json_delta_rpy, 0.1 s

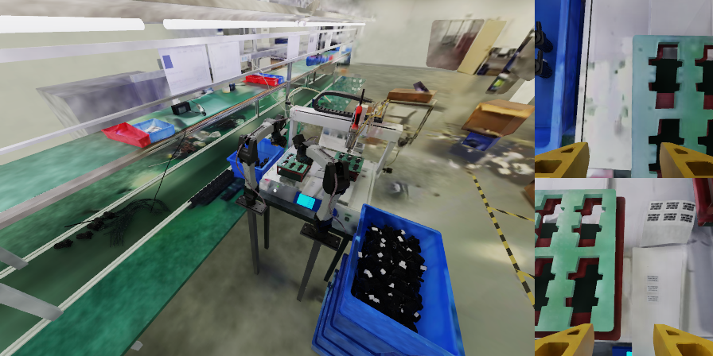R 306 0 394, 69 2 -72, 3 -100 0, 33. L 374 219 407, 54 1 -84, 5 -100 2, 39. Camera -639 -262 1052, 66 38 -64, 50 -87 0

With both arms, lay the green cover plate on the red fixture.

{"right": {"grip": 0.34}}
